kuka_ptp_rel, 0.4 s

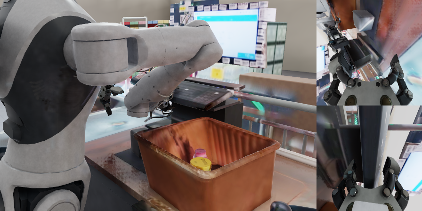R joints -167 80 138 -107 -90 39 80, 500 12 209, 97 22 -13, 13 3 99, 82. L joints 64 -19 -58 -97 141 -4 65, 359 241 152, 7 -82 -57, -9 57 -82, 120. Camera -317 -750 483, 66 70 -27, 72 -69 -1

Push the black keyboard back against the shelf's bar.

R: PTP_REL {A1 1.70, A2 2.72, A3 -1.44, A4 4.39, A5 5.92, A6 1.88, A7 -4.14}
R: GRIP(83.2)
L: GRIP(120.2)
